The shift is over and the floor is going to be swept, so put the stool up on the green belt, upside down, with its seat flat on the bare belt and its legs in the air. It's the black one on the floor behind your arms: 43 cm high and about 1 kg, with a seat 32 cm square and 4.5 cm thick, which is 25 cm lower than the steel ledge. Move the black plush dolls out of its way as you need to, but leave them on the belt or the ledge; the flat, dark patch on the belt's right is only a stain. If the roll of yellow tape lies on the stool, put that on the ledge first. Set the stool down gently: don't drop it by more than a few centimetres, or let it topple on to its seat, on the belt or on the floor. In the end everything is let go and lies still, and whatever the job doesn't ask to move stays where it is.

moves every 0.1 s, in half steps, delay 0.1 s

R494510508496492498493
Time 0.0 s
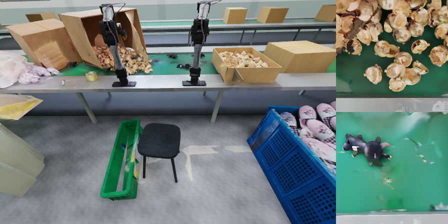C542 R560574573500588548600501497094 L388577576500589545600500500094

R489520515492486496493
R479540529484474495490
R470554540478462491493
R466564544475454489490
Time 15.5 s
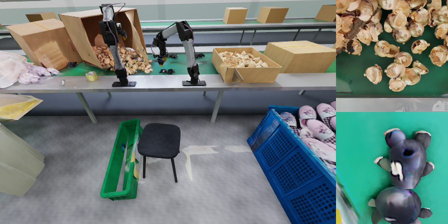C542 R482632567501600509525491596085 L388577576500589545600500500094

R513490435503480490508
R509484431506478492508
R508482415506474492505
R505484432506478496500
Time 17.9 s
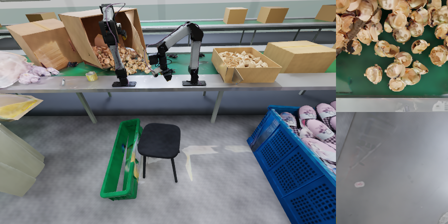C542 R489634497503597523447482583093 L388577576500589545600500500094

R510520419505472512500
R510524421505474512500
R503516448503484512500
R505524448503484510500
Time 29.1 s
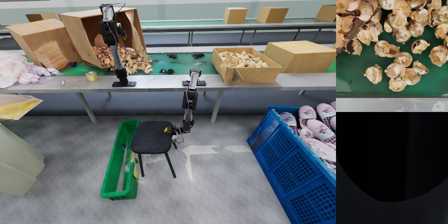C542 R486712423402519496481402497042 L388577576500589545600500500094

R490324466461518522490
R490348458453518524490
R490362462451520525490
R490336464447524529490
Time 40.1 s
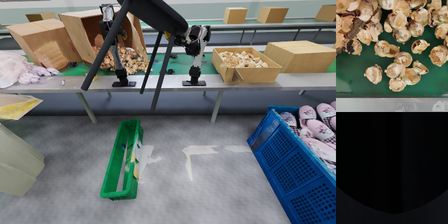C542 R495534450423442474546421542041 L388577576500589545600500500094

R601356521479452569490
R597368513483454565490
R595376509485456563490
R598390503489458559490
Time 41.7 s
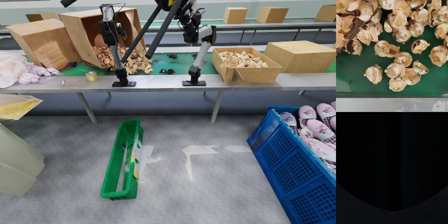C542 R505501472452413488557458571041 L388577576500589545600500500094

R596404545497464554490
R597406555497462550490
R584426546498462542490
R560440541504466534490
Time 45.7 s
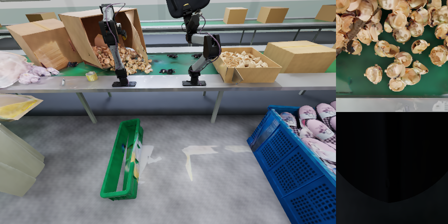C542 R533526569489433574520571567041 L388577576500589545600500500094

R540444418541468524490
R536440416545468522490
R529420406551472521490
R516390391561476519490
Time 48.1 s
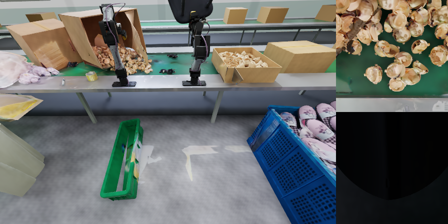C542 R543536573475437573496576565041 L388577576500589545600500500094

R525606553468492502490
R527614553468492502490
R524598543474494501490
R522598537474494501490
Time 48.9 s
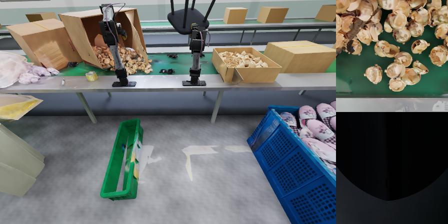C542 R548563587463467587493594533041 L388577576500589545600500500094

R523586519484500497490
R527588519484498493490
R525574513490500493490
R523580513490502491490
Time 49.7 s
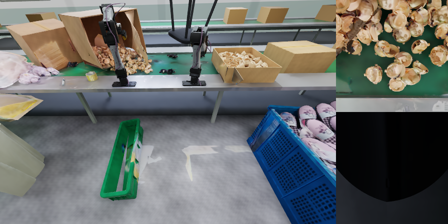C542 R552586595455489588492599508041 L388577576500589545600500500094

R514582503493498484490
R514594503493496482490
R510580501495496482490
R508582498495494482490
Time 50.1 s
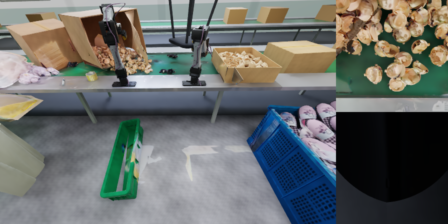C542 R555598597452500588494600497041 L388577576500589545600500500094

R504574494499490482490
R502574494501488482490
R498568492501486484490
R493544490505486484490
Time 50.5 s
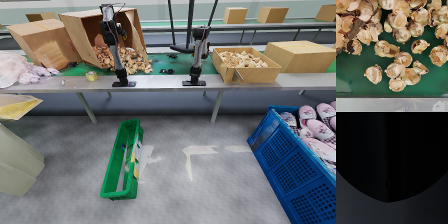C542 R557611599452509587496599488041 L388577576500589545600500500094

R489526489509486484490
R485520487513484483490
R483522485511482485490
R481528481507482490490
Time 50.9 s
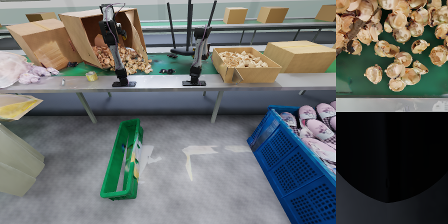C542 R558615600451512587500599486041 L388577576500589545600500500094

R481526477508482492490
R481524477508482492490
R481524477508482492490
R479524477508480494490
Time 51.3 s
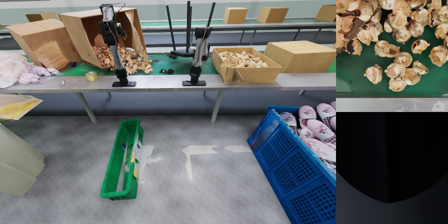C542 R558618600451514586501599485041 L388577576500589545600500500094

R479518477508480494490
R477512475508482496490
R475506475510482495490
R475506473510482495490
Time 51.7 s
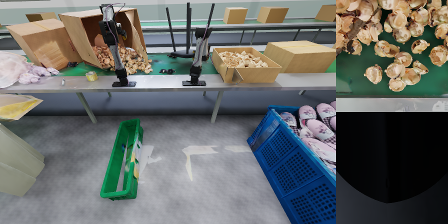C542 R559620600451515586502599484041 L388577576500589545600500500094

R475506473510482495490
R475506473510482495490
R475504475508482496490
R477500477508484498490
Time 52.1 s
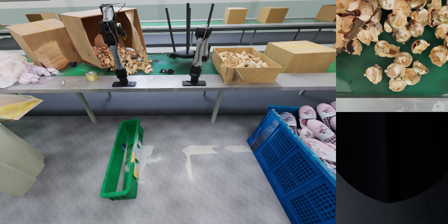C542 R558621600449515585503599484041 L388577576500589545600500500094

R479496479508486498490
R483494485508490498490
R490490493510494497490
R498486500510498495490
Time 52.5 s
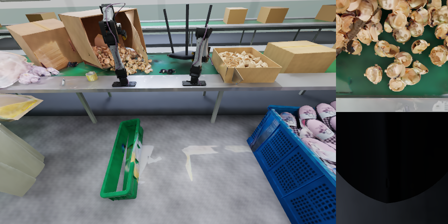C542 R555622596444515581503599484041 L388577576500589545600500500094

R502484504512500495490
R504482506510502495490
R504482506510502495490
R504484506510502495490
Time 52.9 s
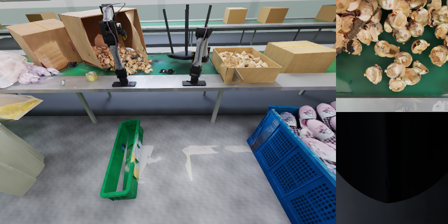C542 R555622596443514581503599485041 L388577576500589545600500500094

R504484506510502495490
R504484506510502495490
R504484506510502495490
R504484504510502495490
R504498504508502494490
R504512504503502490490
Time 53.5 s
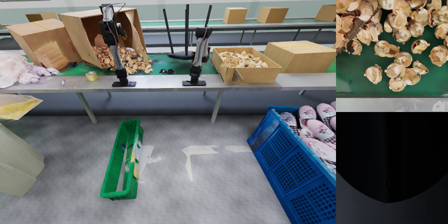C542 R555622596443514581503599484041 L388577576500589545600500500094

R504528504501502488490
R504540504497502486490
R504548504495502486490
R504552504493502486490
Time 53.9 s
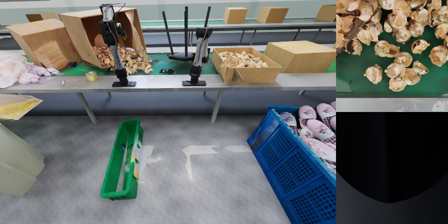C542 R555627596444518581505598482041 L388577576500589545600500500094

R504550504497502488490
R504542504501500490490
R500528506506498492490
R500514506512496491490
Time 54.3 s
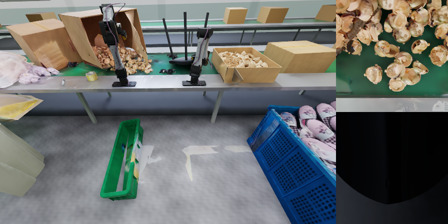C542 R556635596446523581508597478041 L388577576500589545600500500094

R498514504508498496490
R498512504506498496490
R498508502
R498506500
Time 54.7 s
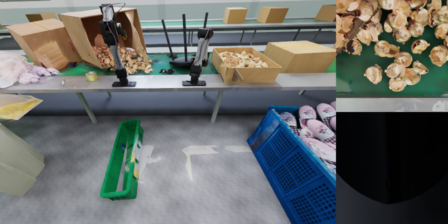C542 R556637597446521581509598481041 L388577576500589545600500500094

R498506500498498496514
R498510500494498494506
R498512500490498493515
R498524498480502495506
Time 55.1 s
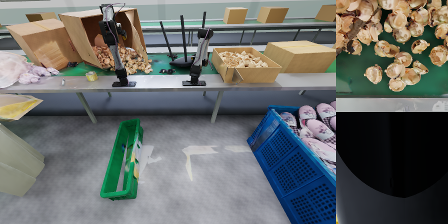C542 R556634598445519581514598486052 L388577576500589545600500500094

R496538492470504498518
R493554486460506500513
R493564484456508502520
R493566484456508502514
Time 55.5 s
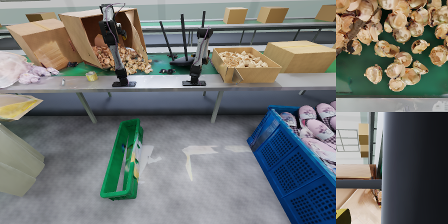C542 R556632599445522581519597486075 L388577576500589545600500500094

R495564482458508502518
R495562482460508502511
R495556482462508502505
R497554482466508502500
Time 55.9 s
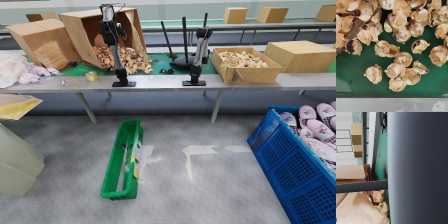C542 R556634599445527579520596481094 L388577576500589545600500500094

R497552482468508504500
R497550482468508504500
R497550482468508506500
R497546482470508506500
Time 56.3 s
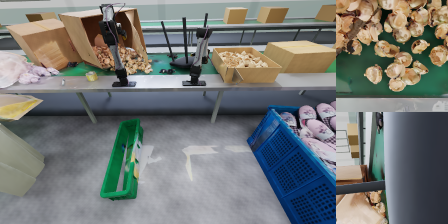C542 R556635599446530579522595479094 L388577576500589545600500500094

R497542482474506507500
R497536480476506507500
R495532482478504509500
R493526482482502509500
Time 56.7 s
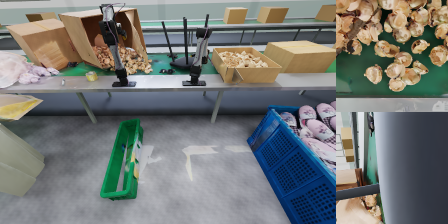C542 R557637599449534579522594474094 L388577576500589545600500500094

R491524482482500509500
R491522482485500511500
R491518484488500509500
R493512490492500506500
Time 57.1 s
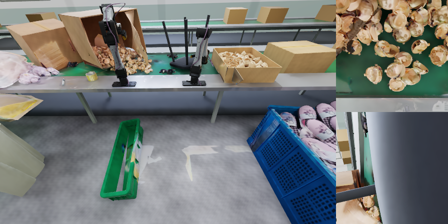C542 R556639598449537578521593470094 L388577576500589545600500500094

R494508492494500506500
R496508492496498504500
R496506494
R496504494
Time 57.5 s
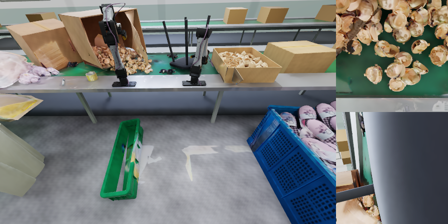C542 R556640597449537577520593468094 L388577576500589545600500500094

R496504494
R496504496
R498502498
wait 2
R502502492496498500500
R507502484492498496500
R516504469486498493500
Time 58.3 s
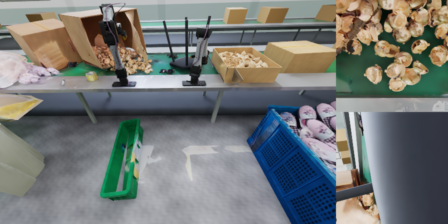C542 R556640596448538576520592467094 L388577576500589545600500500094

R526506459479500489500
R536506456479502485500
R538504456481500483500
R538502454487500485500
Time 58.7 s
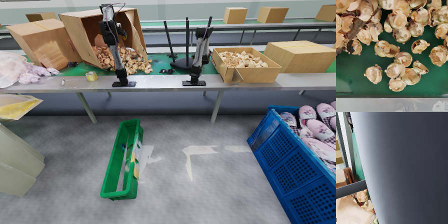C542 R559641590449546572522588459094 L388577576500589545600500500094

R538502454491500488500
R536496454495498490500
R532490454500496492500
R528472459502494494500
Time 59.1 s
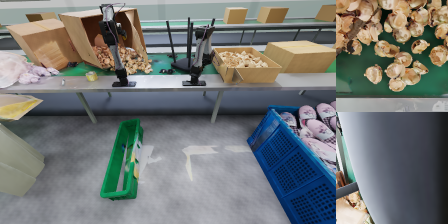C542 R565642582452551571522586453094 L388577576500589545600500500094

R526458463506492494500
R526434461504492494500
R521430449496494494500
R513436443490494499500
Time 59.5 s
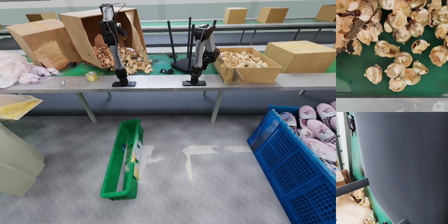C542 R572630578453547575525588460094 L388577576500589545600500500094

R505446444488494501500
R494478454484494505500
R484500465484494505500
R483512475486494505500
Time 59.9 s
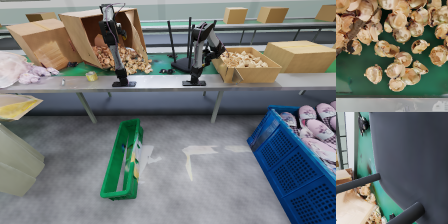C542 R574622574452547574526588461094 L388577576500589545600500500094

R489512481488496501500
R493510486490496499500
R495510488490498499500
R499510490492498498500
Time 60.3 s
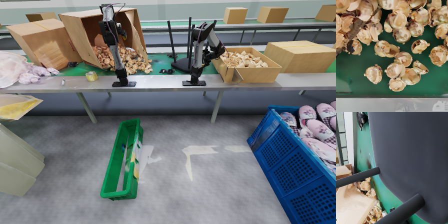C542 R573622572450547573525588460094 L388577576500589545600500500094

R502510492492500496500
R504510496494500496500
R504508498494502498500
R504506500
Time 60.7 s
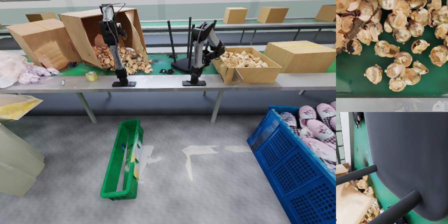C542 R572623572451550571527586457094 L388577576500589545600500500094

R502504500
hold
hold
hold
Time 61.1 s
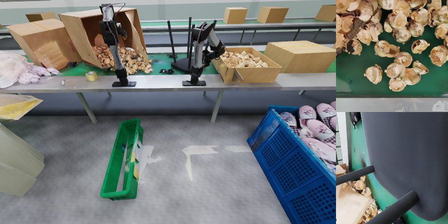C542 R573623571451551571527586457094 L388577576500589545600500500094

hold
hold
hold
hold
hold
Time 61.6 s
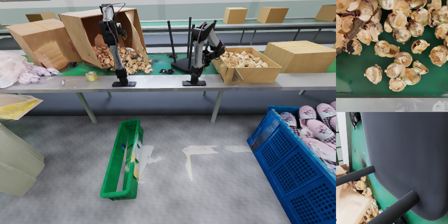C542 R573623571451551571526586456094 L388577576500589545600500500094

hold
hold
hold
hold
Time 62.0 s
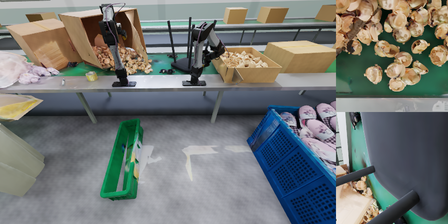C542 R573623571451551571526586456094 L388577576500589545600500500094

hold
hold
hold
hold
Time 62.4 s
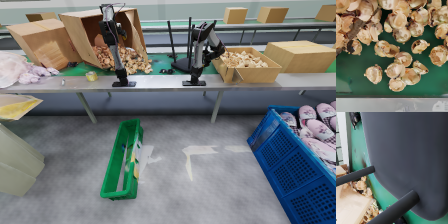C542 R573623571451551571526586456094 L388577576500589545600500500094

done
